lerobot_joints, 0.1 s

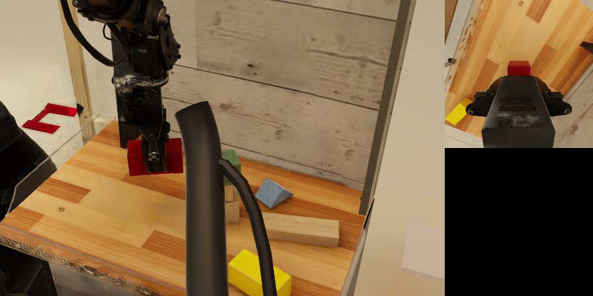R joints 5 11 27 1 53 -113, 292 26 80, -1 0 -100, 89 45 -1, 32. Camera -144 -227 453, 75 30 -59, 37 -93 0
{"j1.pos": 5.3, "j2.pos": 10.6, "j3.pos": 26.9, "j4.pos": 1.0, "j5.pos": 53.3, "j6.pos": -112.9, "grip.pos": 61}

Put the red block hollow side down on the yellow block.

{"j1.pos": -3.9, "j2.pos": 0.0, "j3.pos": 29.4, "j4.pos": 1.0, "j5.pos": 61.5, "j6.pos": -109.0, "grip.pos": 38}
